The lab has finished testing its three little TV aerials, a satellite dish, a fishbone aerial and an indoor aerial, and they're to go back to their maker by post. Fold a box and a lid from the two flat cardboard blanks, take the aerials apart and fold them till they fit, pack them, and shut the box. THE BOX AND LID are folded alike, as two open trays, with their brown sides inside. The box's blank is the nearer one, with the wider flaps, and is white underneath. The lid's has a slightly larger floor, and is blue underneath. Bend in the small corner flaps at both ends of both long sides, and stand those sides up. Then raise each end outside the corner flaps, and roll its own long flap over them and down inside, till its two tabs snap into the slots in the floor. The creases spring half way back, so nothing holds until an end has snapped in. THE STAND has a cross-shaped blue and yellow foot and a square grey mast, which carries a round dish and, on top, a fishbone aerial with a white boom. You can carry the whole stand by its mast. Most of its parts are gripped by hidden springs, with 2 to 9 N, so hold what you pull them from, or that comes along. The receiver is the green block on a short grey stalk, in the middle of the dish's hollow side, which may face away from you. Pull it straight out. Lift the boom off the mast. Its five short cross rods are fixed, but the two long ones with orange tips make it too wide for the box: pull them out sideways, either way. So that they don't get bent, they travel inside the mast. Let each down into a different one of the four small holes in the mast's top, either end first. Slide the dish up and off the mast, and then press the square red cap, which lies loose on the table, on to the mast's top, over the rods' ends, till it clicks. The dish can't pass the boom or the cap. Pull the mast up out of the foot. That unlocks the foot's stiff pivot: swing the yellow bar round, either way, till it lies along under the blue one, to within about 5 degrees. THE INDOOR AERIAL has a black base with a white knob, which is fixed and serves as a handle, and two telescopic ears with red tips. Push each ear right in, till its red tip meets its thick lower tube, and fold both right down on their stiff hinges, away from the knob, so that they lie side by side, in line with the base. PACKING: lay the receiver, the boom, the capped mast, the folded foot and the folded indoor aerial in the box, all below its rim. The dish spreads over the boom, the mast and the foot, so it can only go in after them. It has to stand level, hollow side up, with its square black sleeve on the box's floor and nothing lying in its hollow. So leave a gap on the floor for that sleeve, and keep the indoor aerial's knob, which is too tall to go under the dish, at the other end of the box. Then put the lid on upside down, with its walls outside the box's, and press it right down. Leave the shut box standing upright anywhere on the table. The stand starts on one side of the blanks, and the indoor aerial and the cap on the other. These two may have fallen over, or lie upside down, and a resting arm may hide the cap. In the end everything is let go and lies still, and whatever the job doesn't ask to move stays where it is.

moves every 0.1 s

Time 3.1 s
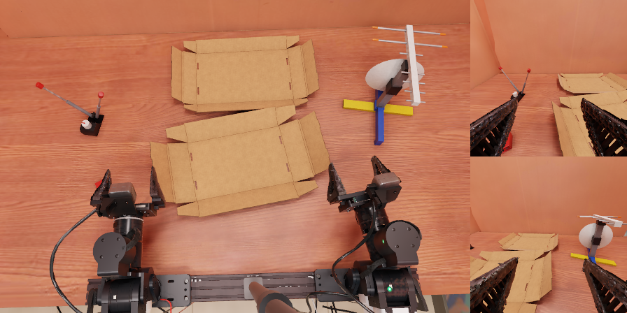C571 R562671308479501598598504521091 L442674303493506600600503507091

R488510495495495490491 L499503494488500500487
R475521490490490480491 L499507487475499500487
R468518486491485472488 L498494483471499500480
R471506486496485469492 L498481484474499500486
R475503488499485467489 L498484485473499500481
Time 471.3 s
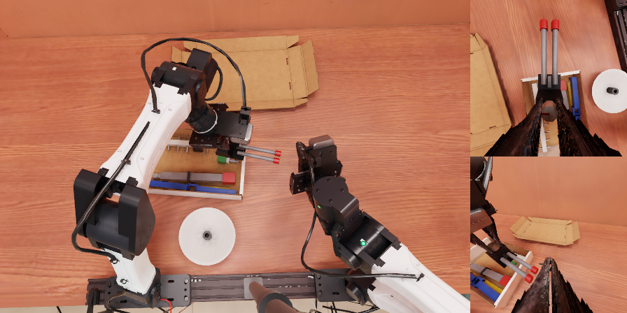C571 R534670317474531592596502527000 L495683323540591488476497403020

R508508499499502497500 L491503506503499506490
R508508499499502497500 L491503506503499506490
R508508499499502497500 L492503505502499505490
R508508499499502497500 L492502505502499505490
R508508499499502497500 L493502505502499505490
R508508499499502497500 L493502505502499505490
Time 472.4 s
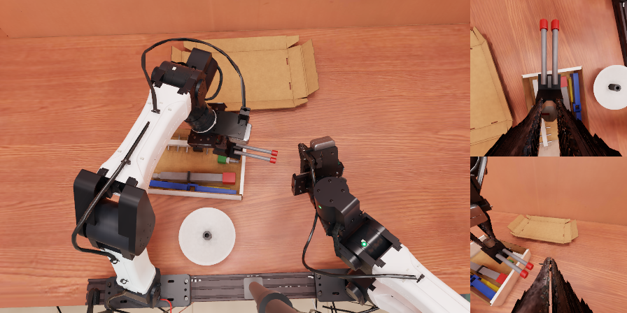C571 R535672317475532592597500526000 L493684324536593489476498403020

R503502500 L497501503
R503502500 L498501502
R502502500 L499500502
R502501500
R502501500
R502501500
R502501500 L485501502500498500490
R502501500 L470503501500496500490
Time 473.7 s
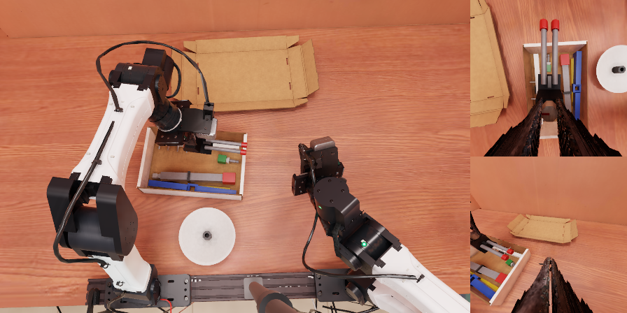C571 R535672317476532591597500526000 L473685326536593494487499401020

L459507491498499498490
L461507491498499498490
L463509491498499498490
L469510491498500498490
L473510490498500498490
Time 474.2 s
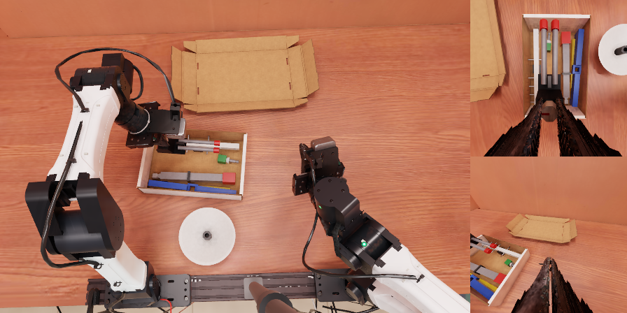C571 R536672317476532592597499525000 L457687326537593497492500400020

L478510490498500498490
L486510490497501498490
L493513491497502498490
L497516491497502498490
L498519491497501498490
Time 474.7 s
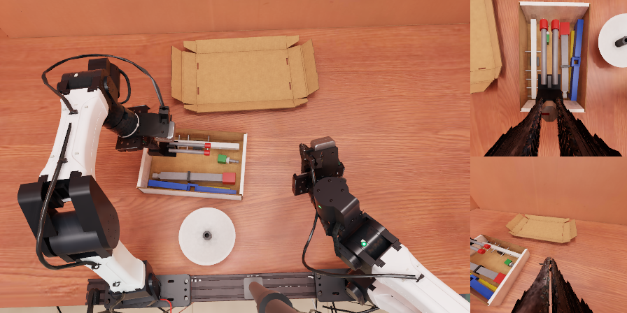C571 R536673317477532592597499525000 L452688325537593497493499400020

L498518492497501498490
L499517493497501498490
L499517493497501498490
L498518493496500498490
L499517492496500498490
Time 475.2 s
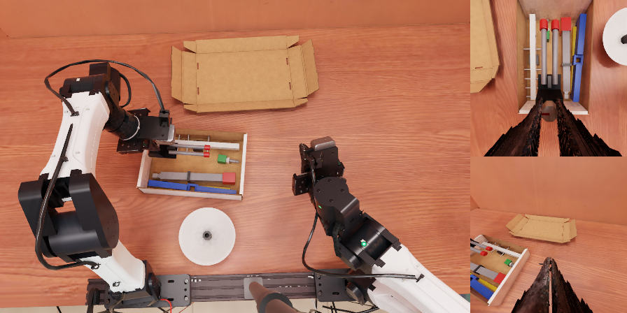C571 R536673317477532592597499525000 L452691325537593497492500400020

L499515492496500498490
L500513492495501498490
L500512492496501498490
L499511494496501498490
L500511494496500498490
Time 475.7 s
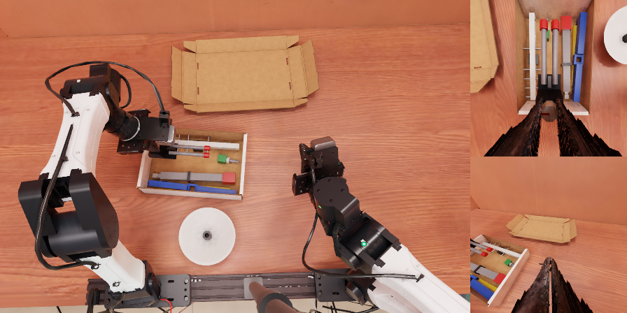C571 R536672317477532592597499525000 L452692325537593498492501400020

L500512494496500498490
L499512494496500498490
L500512494496500498490
L500511494496500498490
L500511494496500498490
L500512494496500498490
L500512494496500498490
L500511494496500498490
L500511494496500498490
L500512494496500498490
L500512494496500498490
L500512494496500498490
L500511494496500498490
L500512493496500498490
L500512494496500498490
L500512493496500498490
L500512493496500498490
L500511493495500498490
L500511493495500498490
L500512494496500498490
L499518493496500498490
L498524492495501498490
L498527490494501498490
L498523490494501498490
L498523489494501498490
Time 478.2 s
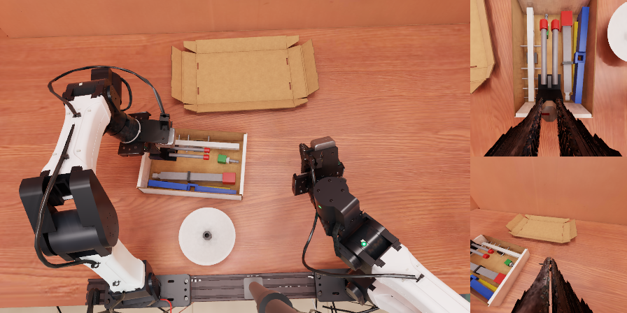C571 R536672317477532592597499525000 L451695325537593497492500400020

L498522490494501498490
L498523489494501498490
L498524489494501498490
L498524489493501498490
L498523489493500498490
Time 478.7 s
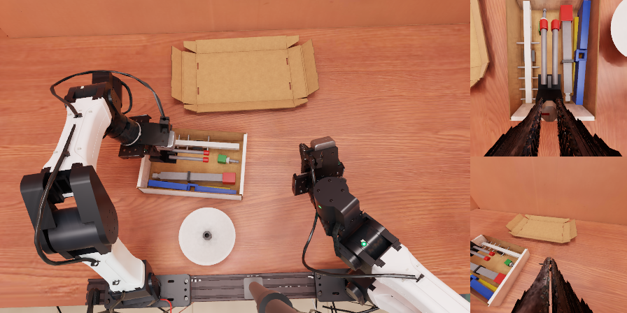C571 R536672317477532592597499525000 L451699324538593496491499400020

L499520490494500498490
L499517490495500498490
L499515490495500498490
L499515490494501498490
L500514490495501498490
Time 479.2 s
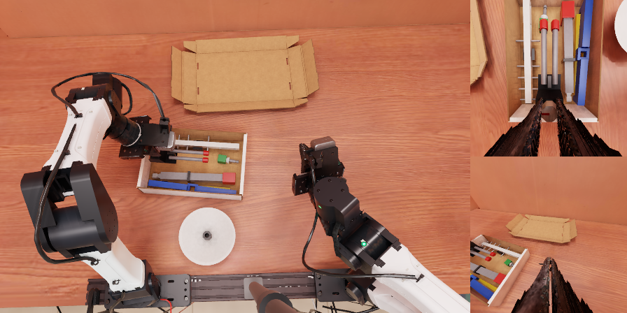C571 R536672317477532592597499525000 L450700325538593497491500400020

L500514491495501498490
L500513490495500498490
L500513491495500498490
L500514490495500498490
L500513491495500498490
L500513490495500498490
L500513491495500498490
L500513491495500498490
L500513491495500498490
L500513491495500498490
L500513491495500498490
L500512492495500498490
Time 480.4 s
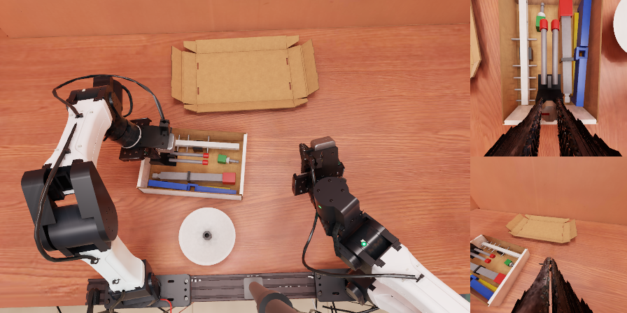C571 R536672317477532592597499525000 L450702323538592494491497400020

L501508495497501499490
L501503498
L501501498
L501501498
L501501498
L501501499
L501501499
L501501499
L501507499
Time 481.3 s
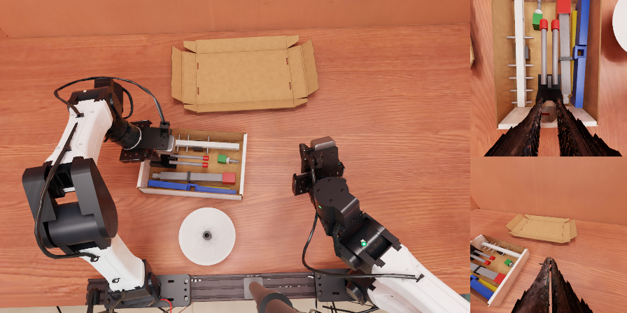C571 R536672317477532592597499525000 L450703322538592493491496401020

L501514500501500499490
L501513499
L501512498500500499490
L500511499
L500512500501500499490
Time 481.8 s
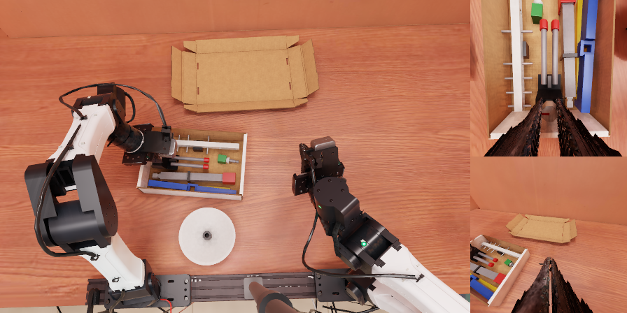C571 R536672317477532592597499525000 L450708323538592495491498400020

L500509499
L499506499
L497505500501500499490
L496505501
L496506500
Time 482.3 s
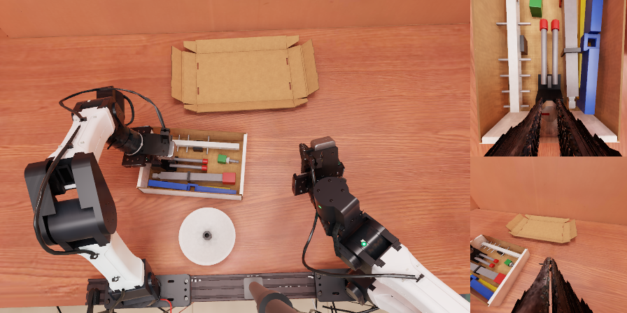C571 R536672317477532592597499525000 L448711323538592495491499400020

L497507500
L498506500
L500503499
hold
hold
L500501500500500500505
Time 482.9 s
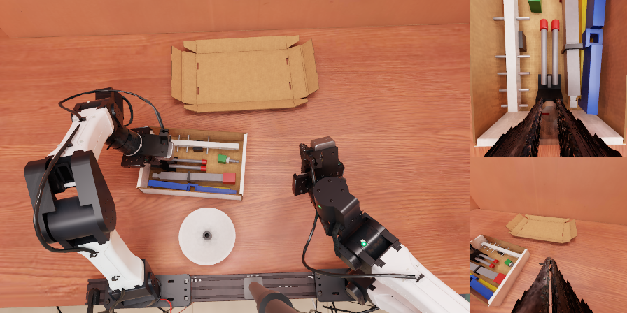C571 R536672317477532592597499525000 L448712323539592495490499400020

hold
L500502500500500500514
L500502500500500500509
L499487500
L499472500
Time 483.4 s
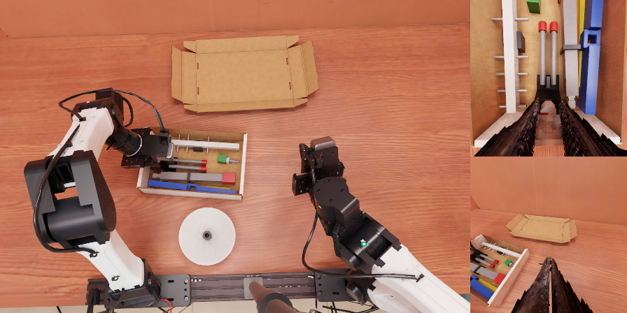C571 R536672317477532592597499525000 L448711321539592493490496401029

L497458503
L496449511505500501500
L500445505507497503500
L505446497507495505500
L518459476504486511500
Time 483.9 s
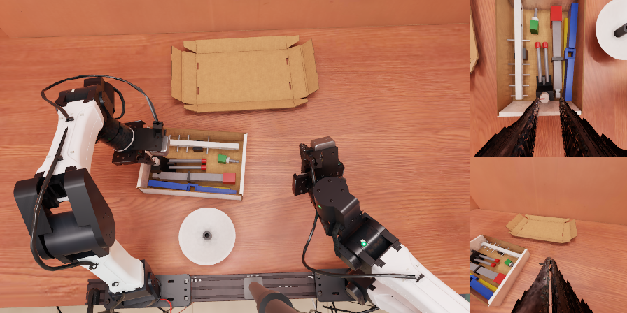C571 R536672317477532592597499525000 L448697319539592492492495400029

L528472461502479516500
L535484444497473519500
L533490440495468520500
L529493442495465521504
L527495443496463522500
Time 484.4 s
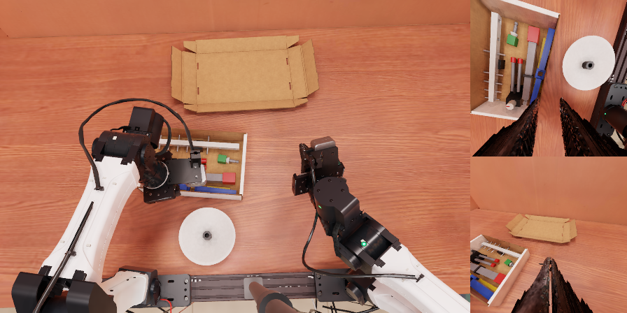C571 R536672317477532592597499525000 L467688295520598498517494402031

L525501447497461522500
L524506449498460521500
L518516463500461516500
L513523474502463511500
L510528482504467507500
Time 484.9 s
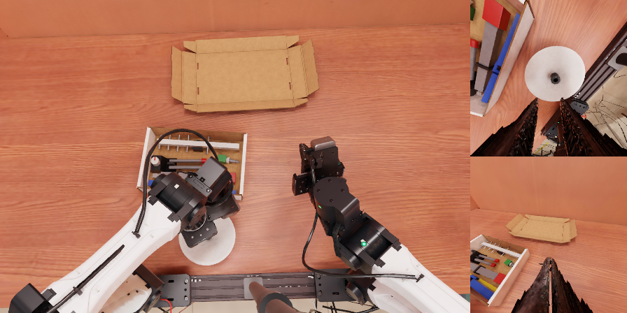C571 R536672317477532592597499525000 L479695275502600494550494414032

L512530485504471505500
L505519492504479504500
L499508498503485504500
L497501503504491503500
L497500504504495503500
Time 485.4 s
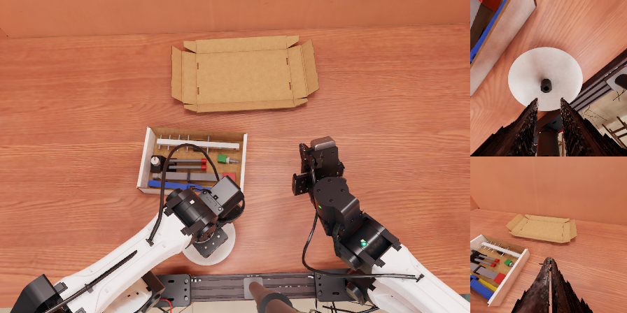C571 R536672317477532592597499525000 L482701272501600494567495426032

L497500504504498503500
L497500504504499503500
L497501504504499503500
L497500504504499503500
L497500504504499503500
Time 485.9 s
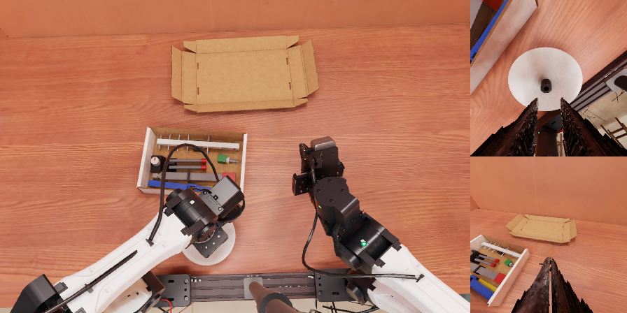C571 R536672317477532592597499525000 L482701272501600495568495427032

L497501504504500503500
L497501504504500503500
L497500504504500503500
L496500504504500503500
L497500504504500503500
L497500504504500503500
L496500504504500503500
L497500504504500503500
L497500504504500503500
L497500504504500503500
L497500504504500503500
L496500504504500503500
L497500504503500503500
L498500503502500502500
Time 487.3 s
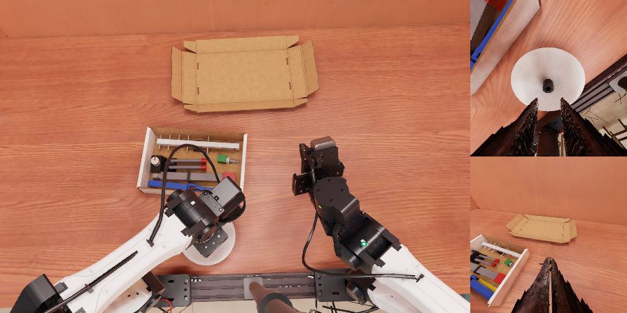C571 R536672317477532592597499525000 L481701272499600497568498426032

L499500502
hold
hold
L500509502
L500517502
L498516500
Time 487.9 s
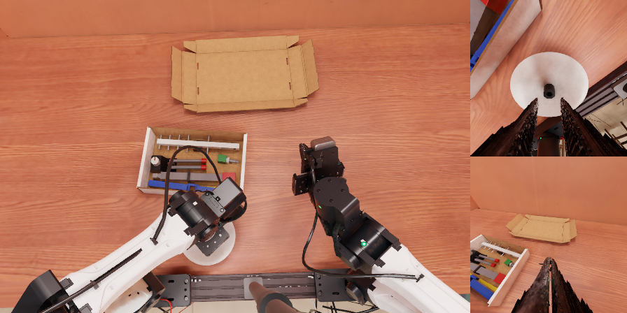C571 R536672317477532592597499525000 L482704273499600498568499426032

L497515498
L499513500
L499513499
L498509499
L498508499
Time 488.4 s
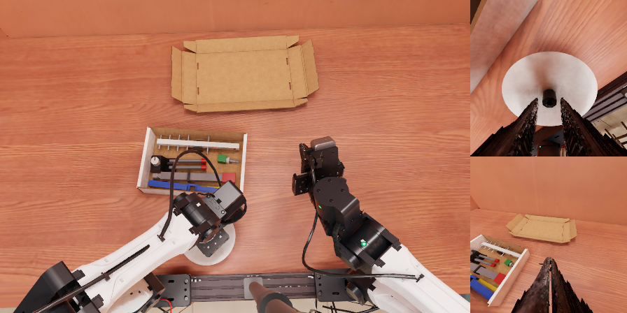C571 R536672317477532592597499525000 L481709273499600498568499426032

L499508499
L498509499
L498509499
L498508499
L498506500
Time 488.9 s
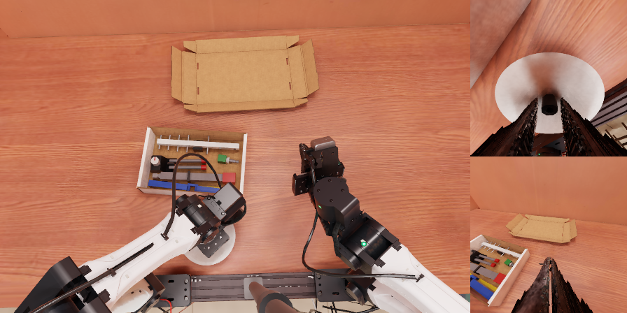C571 R536672317477532592597499525000 L481711273499600498568499426032

L499503500
hold
hold
hold
L499501500501500500468
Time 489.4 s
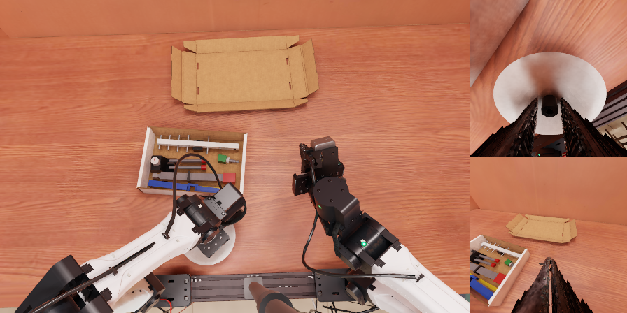C571 R536672317477532592597499525000 L481712273498600498568499426026

L499501500501500500468
L499501499500499500480
L499500499500500500480
L499500499500500500480
L499501500
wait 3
L499482499
L499464499
L503446504
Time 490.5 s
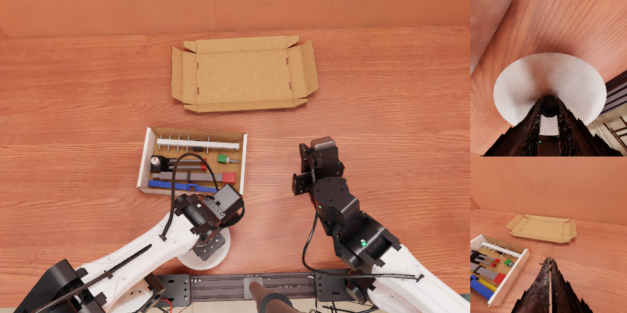C571 R536672317477532592597499525000 L478707270494600494568500426021

L513437513506499494490
L513445526506493494490
L510455538504486495490
L508472551503479497490
L506486558502475498490
